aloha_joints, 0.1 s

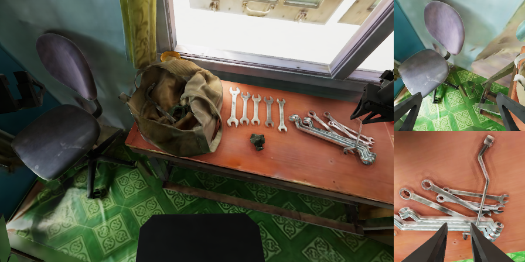R joints -57 68 77 -90 -99 -49 63, 503 -465 79, 1 1 -100, -49 -87 -1, 30. L joints 3 -30 20 124 28 11 -82, 491 412 210, 75 16 -65, 21 -98 0, 99. Torso joints 80. Base. Camera 219 25 501, 50 -2 -87, -2 -100 1
[0.047, -0.528, 0.356, 2.156, 0.484, 0.188, -1.438, 0.99, -1.003, 1.185, 1.337, -1.567, -1.728, -0.848, 1.101, 0.30, 0.080, 0.000, 0.000, 0.000]

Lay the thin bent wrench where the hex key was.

[0.047, -0.528, 0.356, 2.156, 0.484, 0.188, -1.438, 0.99, -0.970, 1.189, 1.331, -1.497, -1.748, -0.803, 1.067, 0.30, 0.080, 0.000, 0.000, 0.000]
